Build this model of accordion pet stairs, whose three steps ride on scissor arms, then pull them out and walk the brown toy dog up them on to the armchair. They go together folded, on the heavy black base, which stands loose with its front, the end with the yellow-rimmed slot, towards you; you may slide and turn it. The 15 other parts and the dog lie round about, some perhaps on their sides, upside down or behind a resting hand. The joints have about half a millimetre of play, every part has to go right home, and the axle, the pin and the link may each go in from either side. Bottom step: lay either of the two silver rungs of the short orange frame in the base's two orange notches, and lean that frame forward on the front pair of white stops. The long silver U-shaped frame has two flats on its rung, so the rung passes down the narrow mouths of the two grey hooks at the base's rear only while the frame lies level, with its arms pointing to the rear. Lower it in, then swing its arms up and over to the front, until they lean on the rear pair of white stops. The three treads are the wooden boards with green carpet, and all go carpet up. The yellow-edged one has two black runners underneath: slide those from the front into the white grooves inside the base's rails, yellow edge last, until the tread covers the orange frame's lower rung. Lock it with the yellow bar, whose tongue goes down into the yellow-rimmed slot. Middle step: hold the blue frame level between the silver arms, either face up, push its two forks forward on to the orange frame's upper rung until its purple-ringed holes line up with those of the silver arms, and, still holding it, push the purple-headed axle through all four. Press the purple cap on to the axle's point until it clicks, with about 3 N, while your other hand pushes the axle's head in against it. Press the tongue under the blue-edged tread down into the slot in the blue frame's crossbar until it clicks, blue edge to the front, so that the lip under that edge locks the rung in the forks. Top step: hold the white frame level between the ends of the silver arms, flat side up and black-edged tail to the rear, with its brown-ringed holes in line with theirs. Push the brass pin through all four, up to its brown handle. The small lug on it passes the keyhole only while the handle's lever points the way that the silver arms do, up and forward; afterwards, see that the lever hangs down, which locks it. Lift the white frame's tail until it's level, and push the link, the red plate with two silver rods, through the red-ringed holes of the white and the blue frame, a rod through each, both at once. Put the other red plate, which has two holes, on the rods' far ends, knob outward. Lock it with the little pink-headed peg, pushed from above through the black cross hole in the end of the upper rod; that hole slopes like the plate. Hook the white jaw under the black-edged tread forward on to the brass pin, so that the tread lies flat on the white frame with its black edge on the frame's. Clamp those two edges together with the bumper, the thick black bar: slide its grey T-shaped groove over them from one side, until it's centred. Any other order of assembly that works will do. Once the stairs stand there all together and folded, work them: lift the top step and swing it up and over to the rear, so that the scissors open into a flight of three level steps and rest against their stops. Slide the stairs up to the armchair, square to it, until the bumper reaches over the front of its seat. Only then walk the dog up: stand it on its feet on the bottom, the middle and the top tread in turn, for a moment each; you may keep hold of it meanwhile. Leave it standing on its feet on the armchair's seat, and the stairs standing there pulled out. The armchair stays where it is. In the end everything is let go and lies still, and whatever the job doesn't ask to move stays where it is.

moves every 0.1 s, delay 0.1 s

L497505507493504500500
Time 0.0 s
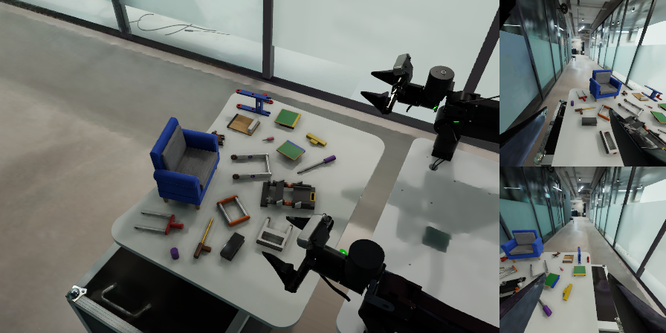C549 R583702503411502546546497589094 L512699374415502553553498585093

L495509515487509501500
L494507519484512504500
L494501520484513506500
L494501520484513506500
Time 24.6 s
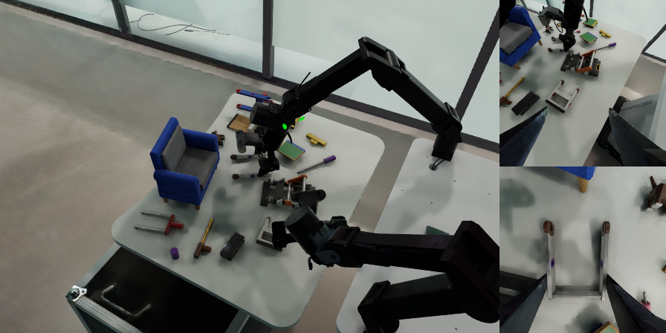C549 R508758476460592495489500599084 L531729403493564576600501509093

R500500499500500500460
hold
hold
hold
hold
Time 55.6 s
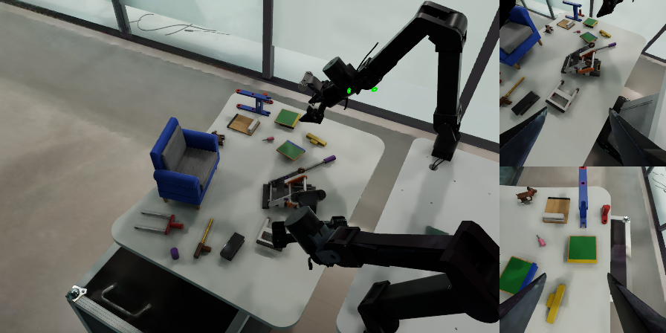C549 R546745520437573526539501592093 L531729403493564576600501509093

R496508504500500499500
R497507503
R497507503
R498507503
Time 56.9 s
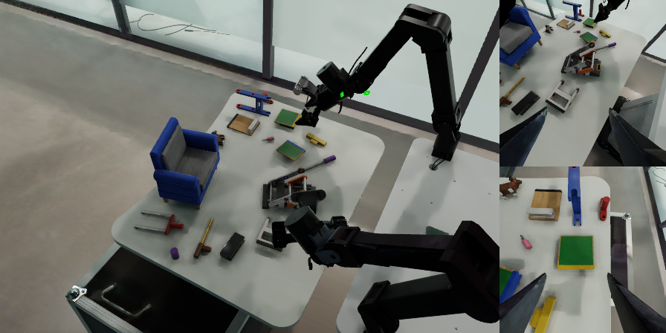C549 R544752524439575527541500591093 L531729403493564576600501509093

R491510500
R494506500
R496505501
R495505501
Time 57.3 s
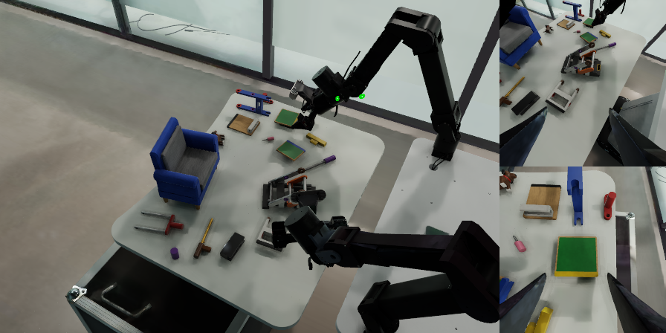C549 R541756525439575526540500592093 L531729403493564576600501509093

R495505501
R495505500
R495506501
R496505501
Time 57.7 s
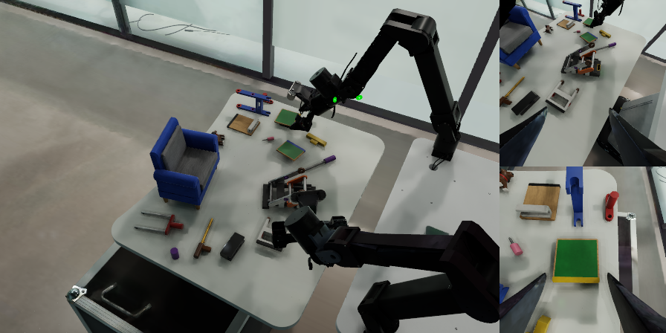C549 R539758525439574526540500592093 L531729403493564576600501509093

R498503500
hold
hold
hold
R500501499500500500460
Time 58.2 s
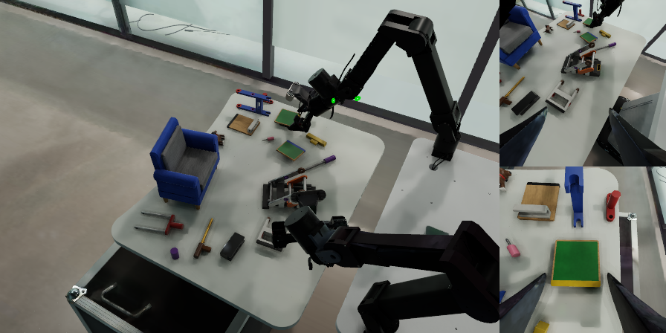C549 R539759525439574526540500592093 L531729403493564576600501509093

R500501499500500500460
R500500500500500500460
R500501500500500500460
R501501500500500500460
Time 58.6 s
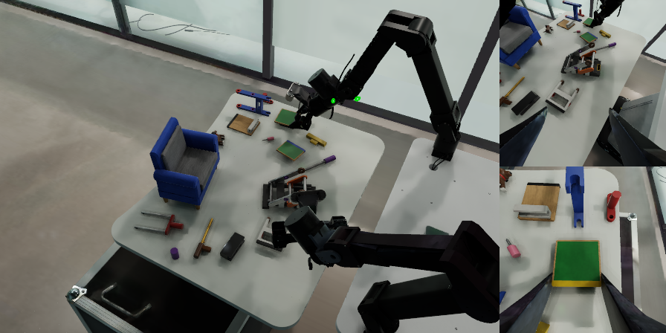C549 R538759525438574526540500592070 L531729403493564576600501509093

R500500500500500500460
R501501500
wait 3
R509485492500499500490
R518470485500498499490
R521469479500497500490
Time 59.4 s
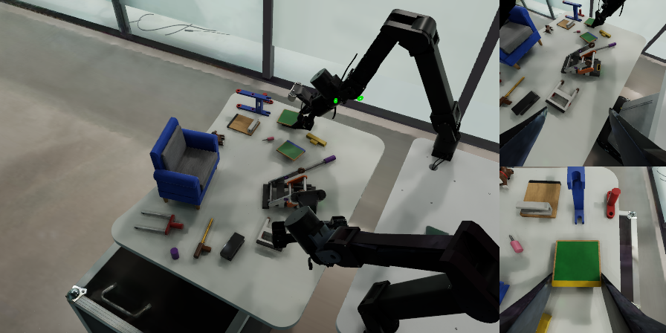C549 R541756523439575526539500592070 L531729403493564576600501509093

R523480477500497500490
R525490475499497499490
R522490474500496500490
R520490472500496501490
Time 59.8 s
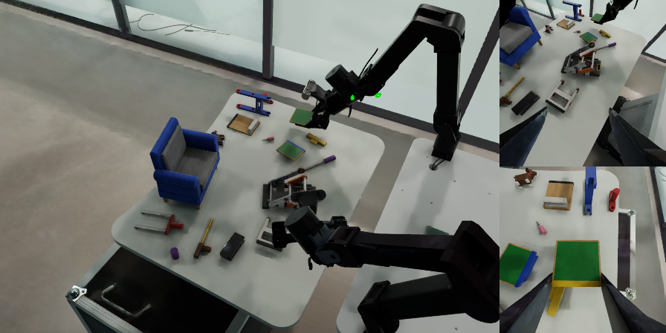C549 R551749515439575524536501593070 L531729403493564576600501509093

R519491473500497500490
R516492471500497500490
R515495469
R515497468500498500490
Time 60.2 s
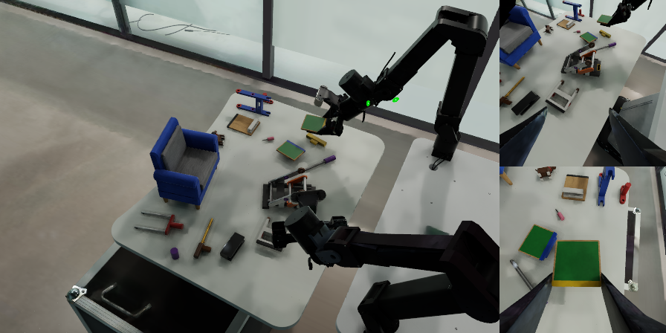C549 R558746503437575520531500595070 L531729403493564576600501509093

R514497468500498500490
R512497467500498500490
R511499467499498500490
R511500467499498500490
